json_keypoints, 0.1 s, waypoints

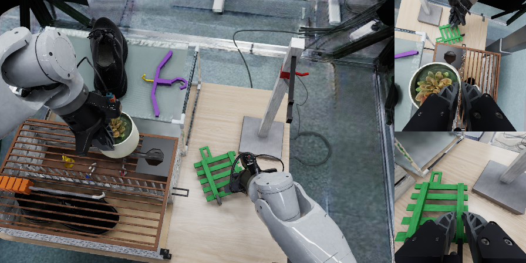R 420 -40 39, 49 28 -82, 47 -88 -2, 14. L 352 265 284, -9 -26 -96, -98 -13 13, 2. Camera 86 33 928, 45 7 -89, 15 -99 0
{"right": {"points": [360.7, -73.5, 137.7, 412.0, -24.8, 39.2, 427.8, -54.7, 38.5]}, "left": {"points": [363.7, 296.5, 399.2, 341.5, 263.4, 285.5, 363.1, 266.2, 282.6]}}

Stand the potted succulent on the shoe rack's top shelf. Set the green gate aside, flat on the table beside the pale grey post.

{"right": {"points": [373.6, -121.0, 139.3, 409.4, -61.9, 40.7, 424.8, -74.6, 40.7]}, "left": {"points": [372.7, 381.5, 403.1, 357.9, 344.6, 289.5, 376.8, 350.4, 286.8]}}
